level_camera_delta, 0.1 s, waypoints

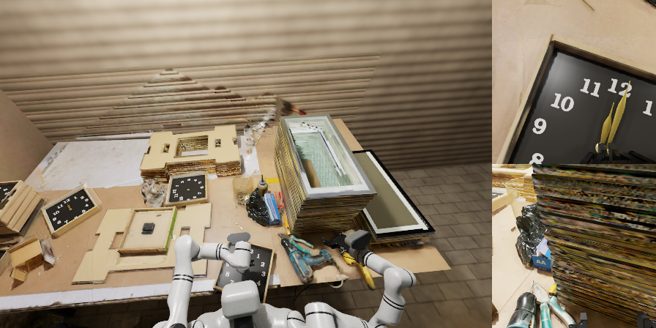R 372 957 424, -35 62 70, 89 0 45, 62. L -34 1067 333, -1 98 18, 100 -1 9, 7. Camera 1131, -2 72 69, 100 3 0

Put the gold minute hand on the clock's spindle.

L499505499500500501494
